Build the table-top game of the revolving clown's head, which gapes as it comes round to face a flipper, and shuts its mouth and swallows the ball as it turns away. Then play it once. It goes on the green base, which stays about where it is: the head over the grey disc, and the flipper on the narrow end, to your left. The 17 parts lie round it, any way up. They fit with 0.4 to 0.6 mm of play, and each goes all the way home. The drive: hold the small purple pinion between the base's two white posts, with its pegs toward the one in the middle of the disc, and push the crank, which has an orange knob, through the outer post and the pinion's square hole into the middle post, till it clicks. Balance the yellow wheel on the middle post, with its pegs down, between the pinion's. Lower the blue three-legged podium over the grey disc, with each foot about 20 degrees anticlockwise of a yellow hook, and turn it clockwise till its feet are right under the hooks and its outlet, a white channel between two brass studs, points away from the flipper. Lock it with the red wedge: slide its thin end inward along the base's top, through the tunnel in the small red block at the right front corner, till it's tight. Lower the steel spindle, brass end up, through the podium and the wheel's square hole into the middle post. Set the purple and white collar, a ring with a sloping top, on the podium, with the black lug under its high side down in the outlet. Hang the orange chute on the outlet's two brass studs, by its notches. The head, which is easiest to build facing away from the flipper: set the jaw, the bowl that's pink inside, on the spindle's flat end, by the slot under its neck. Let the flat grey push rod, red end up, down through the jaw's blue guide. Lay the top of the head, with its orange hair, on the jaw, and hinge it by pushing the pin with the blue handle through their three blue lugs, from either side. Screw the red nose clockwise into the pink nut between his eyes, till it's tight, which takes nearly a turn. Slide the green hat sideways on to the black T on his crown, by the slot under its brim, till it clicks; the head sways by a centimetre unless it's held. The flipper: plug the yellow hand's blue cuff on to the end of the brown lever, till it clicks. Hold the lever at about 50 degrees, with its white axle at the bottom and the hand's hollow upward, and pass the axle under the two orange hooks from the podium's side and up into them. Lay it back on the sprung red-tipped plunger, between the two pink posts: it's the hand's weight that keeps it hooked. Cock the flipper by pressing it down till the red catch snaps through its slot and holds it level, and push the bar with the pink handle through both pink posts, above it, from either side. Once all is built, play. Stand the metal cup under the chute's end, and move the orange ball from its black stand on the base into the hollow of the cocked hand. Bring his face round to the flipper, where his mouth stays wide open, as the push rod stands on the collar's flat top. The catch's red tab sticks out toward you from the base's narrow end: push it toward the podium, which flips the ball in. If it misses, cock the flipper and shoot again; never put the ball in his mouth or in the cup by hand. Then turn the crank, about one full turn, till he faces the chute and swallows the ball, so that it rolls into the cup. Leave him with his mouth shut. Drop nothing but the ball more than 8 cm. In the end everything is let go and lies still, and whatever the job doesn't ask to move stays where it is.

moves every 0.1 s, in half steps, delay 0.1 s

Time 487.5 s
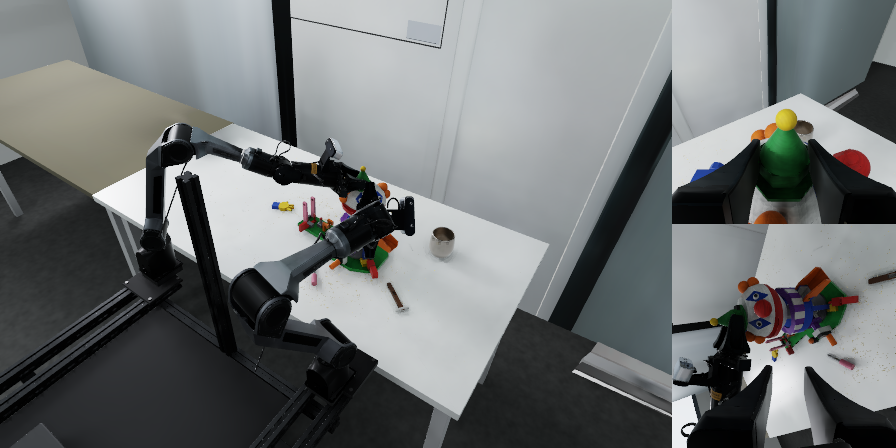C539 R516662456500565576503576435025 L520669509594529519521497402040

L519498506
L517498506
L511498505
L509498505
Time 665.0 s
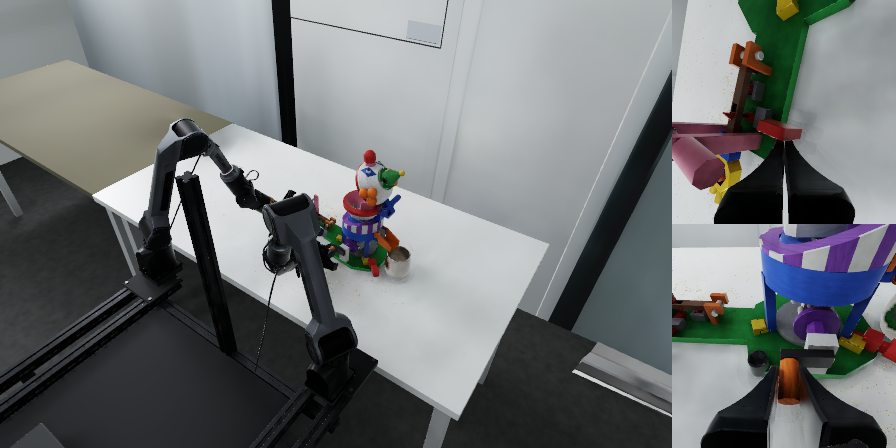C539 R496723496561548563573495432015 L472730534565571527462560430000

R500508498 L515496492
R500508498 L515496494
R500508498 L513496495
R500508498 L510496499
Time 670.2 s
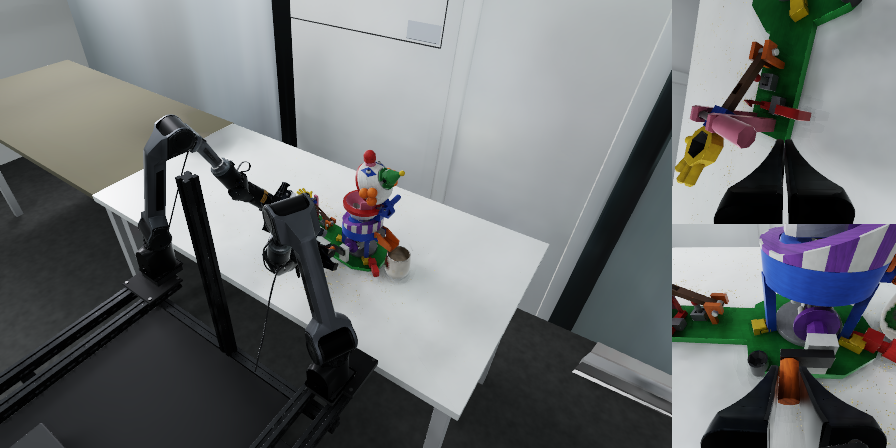C539 R496723496561548563573495432015 L466721535565571528463561430000

R500508498 L487480492
R500508498 L495492495
R500510498
R500508498
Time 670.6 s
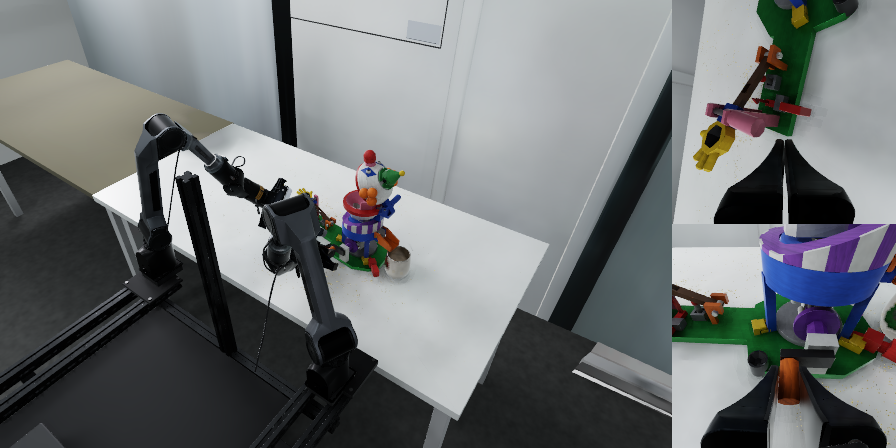C539 R496723496561548563573495432015 L465718534564571528463561430000

R500508498
R500508498
R500510498
R500508498
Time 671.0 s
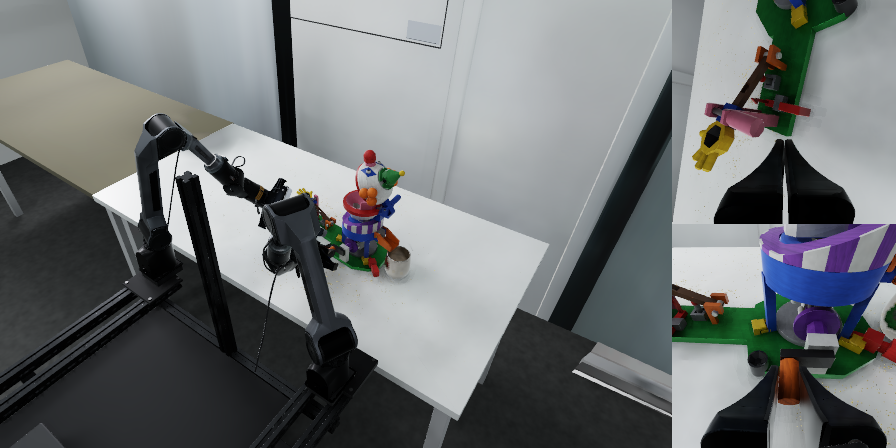C539 R496723496561548563573495432015 L465718534564571528462561430000

R500508498
R500508498
R500508498
R500508498
R500508498
R502500496498502504490
R502490496497504506490
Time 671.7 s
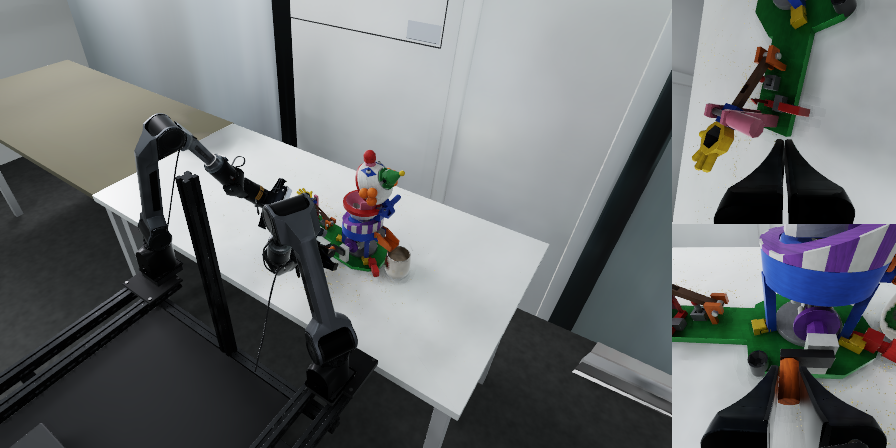C539 R496722496561548563573495432015 L465718534564571528462561430000

R505484495497504506490
R509484493498504504490
R509486491
R511486489
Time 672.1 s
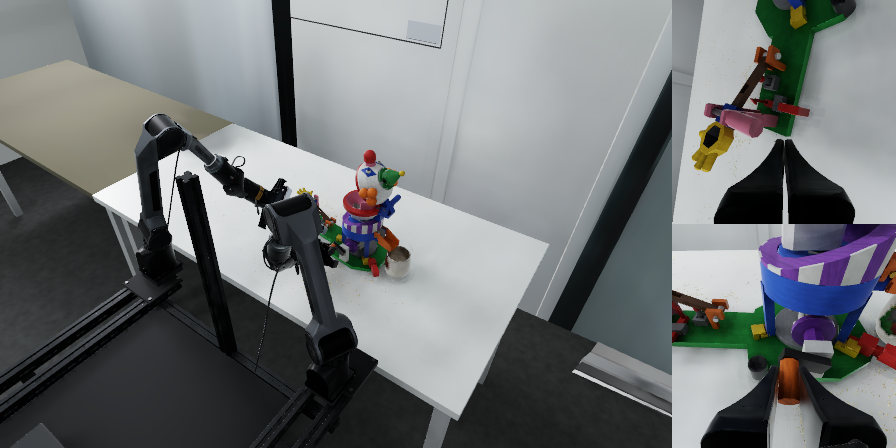C539 R497719495561549562573496432015 L465718534564571528462561430000

R514486485
R516486484
R518488482
R518490482
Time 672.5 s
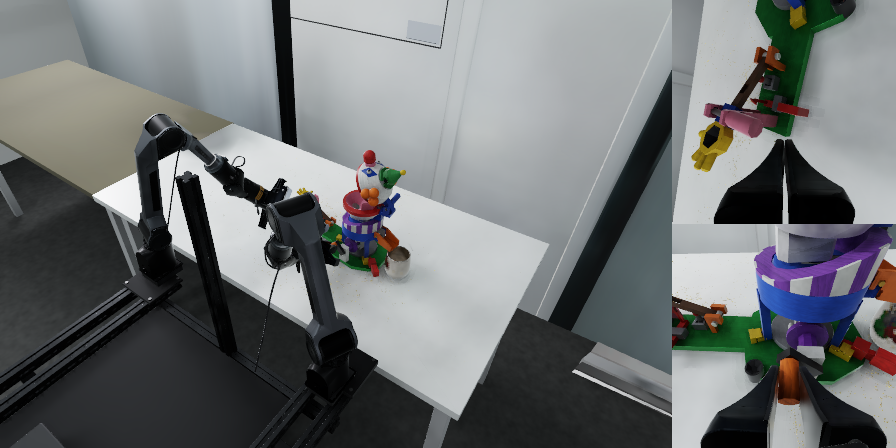C539 R498717494561549562573496432015 L465718534564571528462561430000

R516494486
R516496484
R518496482
R518496482
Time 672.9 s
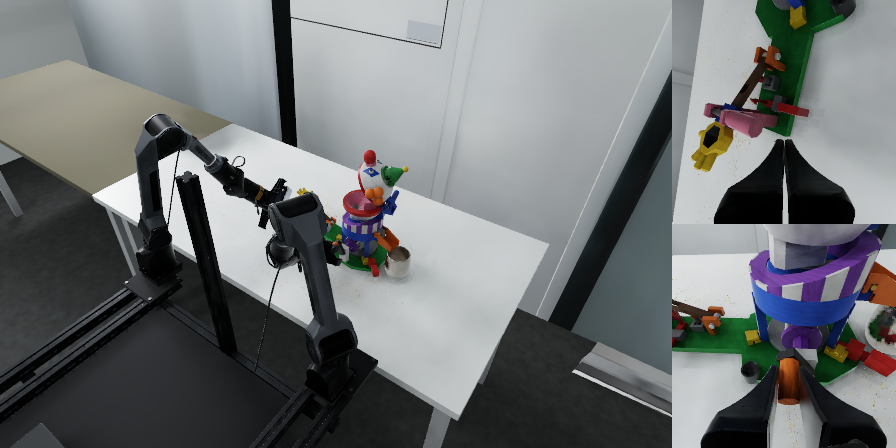C539 R499716493560550562573496432015 L465718534564571528462561430000

R520498480
R523498478
R521500478
R518500482
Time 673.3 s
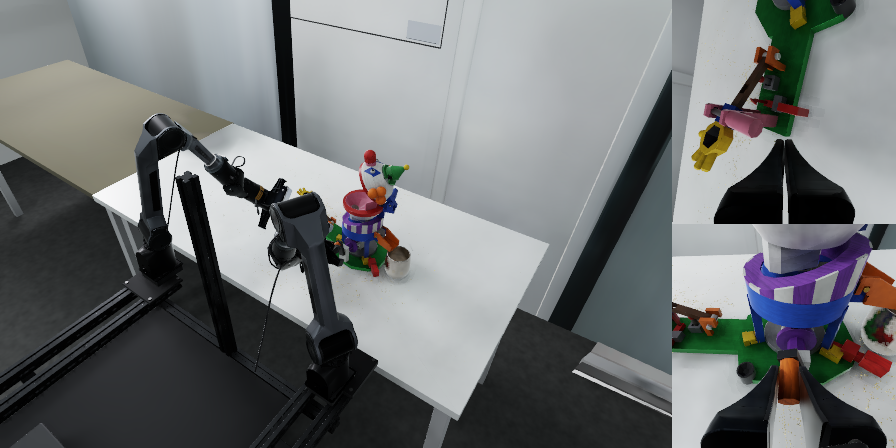C539 R500715492560550563573497432015 L465718534564571528462561430000

R516502484
R516502484
R516502486
R516502486
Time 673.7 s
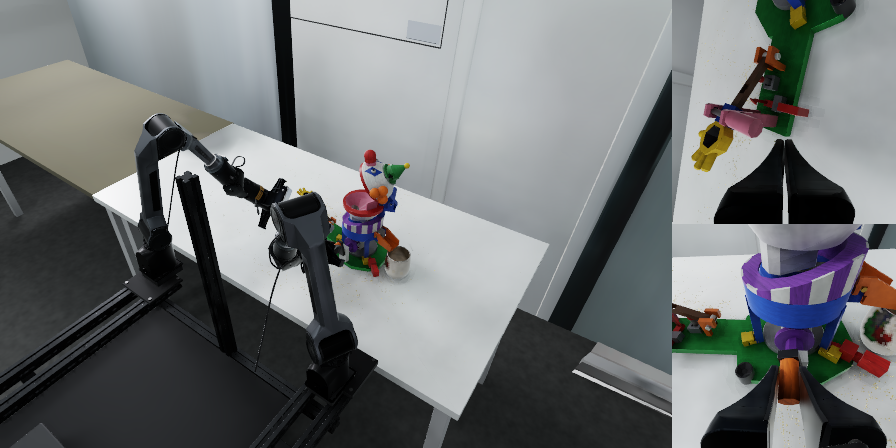C539 R500715492560550563574497432015 L465718534564571528462561430000

R514502487
R511502489
R509502491
R505502495
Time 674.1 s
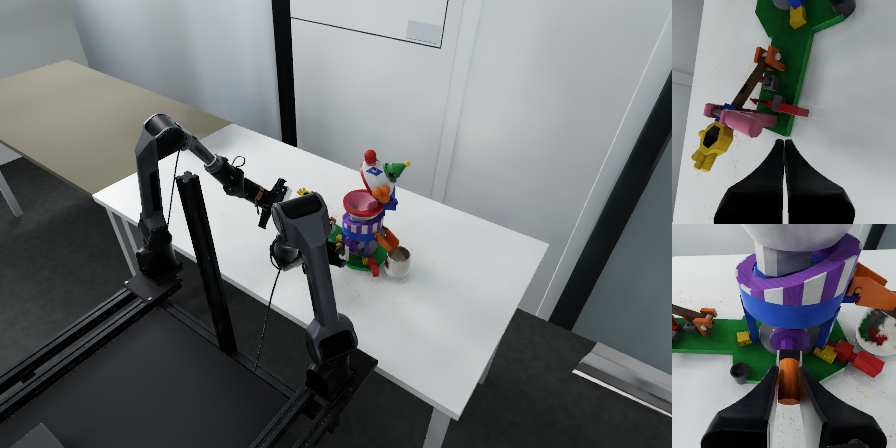C539 R501715491560550562573496432015 L465718534564571528462561430000

R504502496
R504502496
R502502496
R502502496
R502502496
R502502496
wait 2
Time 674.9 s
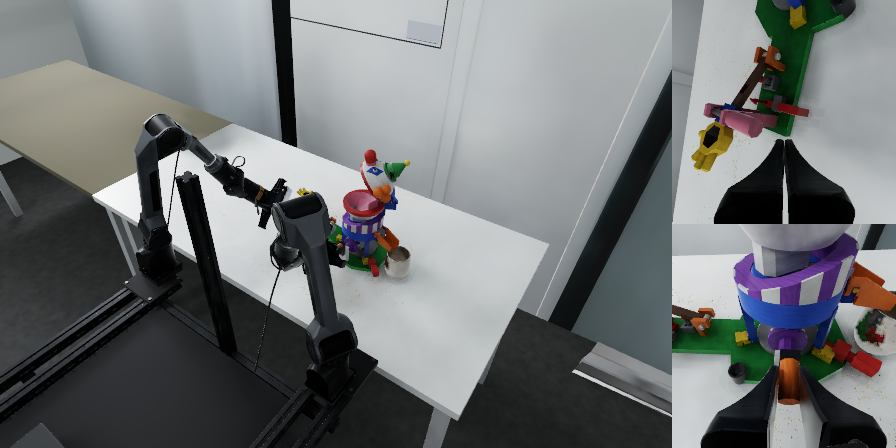C539 R502715491560550562573496432015 L465718534564571528462561430000

hold
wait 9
R504502496
R511502493
R513504489
